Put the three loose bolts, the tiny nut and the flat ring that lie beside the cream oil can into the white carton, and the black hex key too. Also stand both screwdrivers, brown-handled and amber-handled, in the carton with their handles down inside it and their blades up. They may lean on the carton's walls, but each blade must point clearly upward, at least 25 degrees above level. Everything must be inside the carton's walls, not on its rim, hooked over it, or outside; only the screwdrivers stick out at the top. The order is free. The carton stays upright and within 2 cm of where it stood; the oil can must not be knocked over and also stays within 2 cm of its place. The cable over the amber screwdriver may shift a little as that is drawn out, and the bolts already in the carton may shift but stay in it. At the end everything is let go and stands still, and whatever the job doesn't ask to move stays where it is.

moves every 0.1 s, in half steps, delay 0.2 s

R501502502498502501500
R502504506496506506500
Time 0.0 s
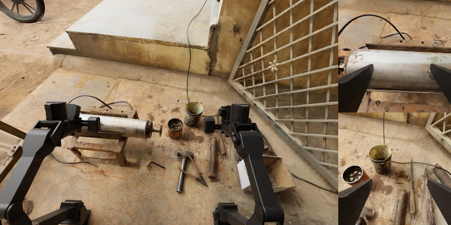C551 R560648358499565576600500501086 L410648359504566575600500495087

R505506513493510511500
R507514519489516517500
R509520526484524521500
R509526531481528524500
R511532536480534526500
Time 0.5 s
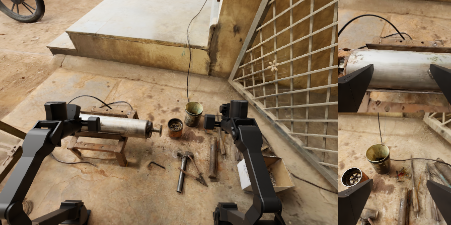C551 R562651362501571570599510489086 L410648359504566575600500495087

R513538538478538529500
R514542540477542530500
R517548541475546530500
R519556540474550528500
R520562539473554527500
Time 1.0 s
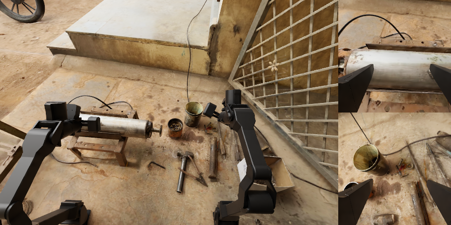C551 R565661371504585553585526453086 L410648359504566575600500495087

R517564536473556525500
R518566532474556522500
R518568527474554518500
R517568524476554515500
R519568519477552513500
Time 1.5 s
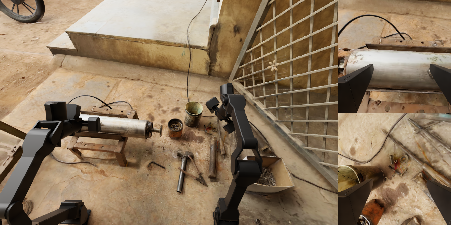C551 R569678380507596529547522415086 L410648359504566575600500495087

R518566515478550510500
R515562512481546507500
R513556508482542504500
R510548505486536503500
R509540501488528502500
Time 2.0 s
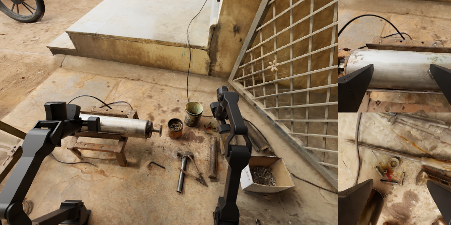C551 R573694383508599507506506400086 L410648359504566575600500495087

R507528502492520501500
R506514500496512499500
hold
hold
hold
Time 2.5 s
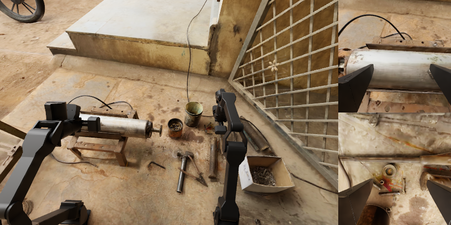C551 R575701383509600499491499400086 L410648359504566575600500495087

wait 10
R502510506499500504461
R500522513500500506461
R502528516500498506474
R501528515500498506500
R503526514501498508509
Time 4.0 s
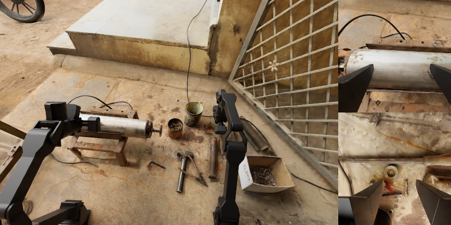C551 R575704385506600499490499401037 L410649359504566575600500495087

R504524516503500508500
R501526515500500506500
R501518510
R500520506
R500524500
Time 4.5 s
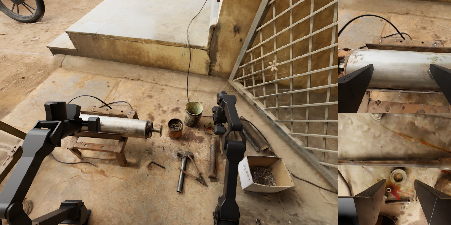C551 R576710388501600499490499400046 L410649359504566575600500495087

R500518500
R500512500
R500514500
R500512500
R500508500
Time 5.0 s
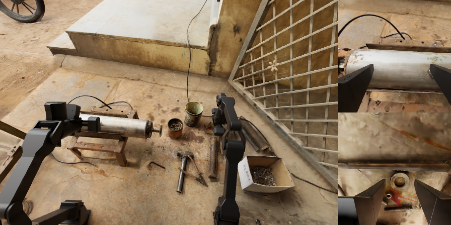C551 R576714388501600499490499400046 L410649359504566575600500495087

R500502500501498502481
R498502501501498502481
R500502500500500500493
hold
hold
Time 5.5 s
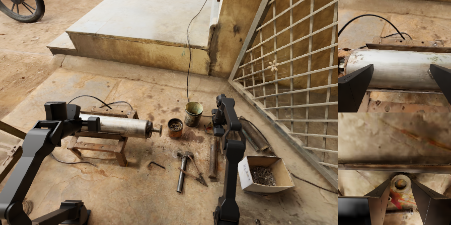C551 R576715388500600499491500400031 L410649359504566575600500495087

hold
R500486500500500500506
R499476498
R501474502
R499478492
R496480484
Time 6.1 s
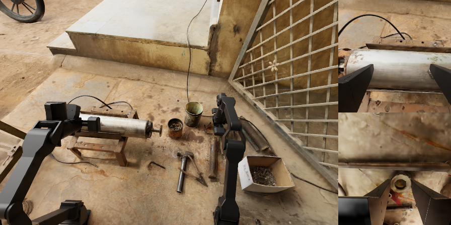C551 R576712388500600499491499400031 L410649359504566575600500495087

R496480478
R496480478
R498480484
R499488492
R499496498
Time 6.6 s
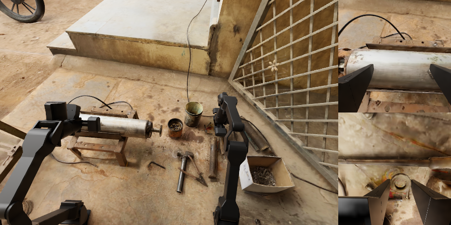C551 R575707383500600499491499400031 L410649359504566575600500495087

hold
hold
hold
R513492495502506499500
R549474476501522497500
R597448450502544495500
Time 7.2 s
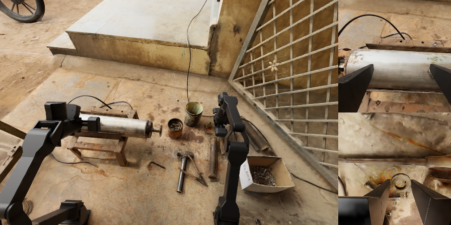C551 R575706383500600499490499400031 L410649359504566575600500495087

R634426418506566492500
R652414384509580490500
R652410350509592488500
R637412326510598486500
R612422309510598486500
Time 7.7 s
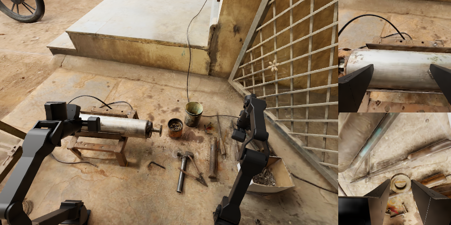C551 R607688361509600503438508422031 L410649359504566575600500495087

R582436307508594487500
R553448322508588487500
R528462346507574489500
R511474381506556492500
R503486431502534495500
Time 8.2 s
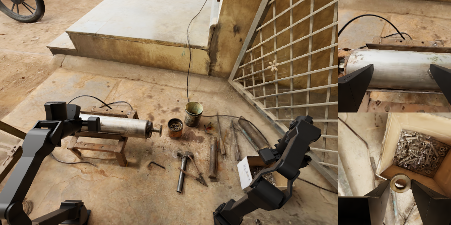C551 R627671316522598497403521490031 L410649359504566575600500495087

R499494473501514497500
R500500494
hold
hold
hold
